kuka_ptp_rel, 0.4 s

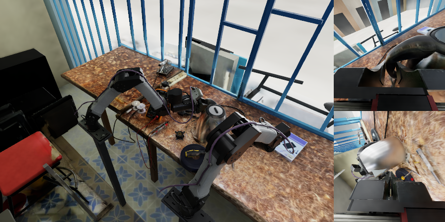R joints -18 107 72 -42 -53 20, 366 -289 119, 38 72 -58, -31 -49 -82, 0. L joints -44 132 73 62 -11 14, 471 -78 121, 84 -55 5, -52 -82 -23, 30. Camera -278 -458 853, 54 48 -70, 67 -75 0

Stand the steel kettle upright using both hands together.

R: PTP_REL {A1 -0.07, A2 0.01, A3 0.06, A4 -0.14, A5 -0.05, A6 -0.11}
L: PTP_REL {A1 0.02, A2 -0.04, A3 0.01, A4 -0.16, A5 0.00, A6 -0.26}
L: GRIP(0.0)
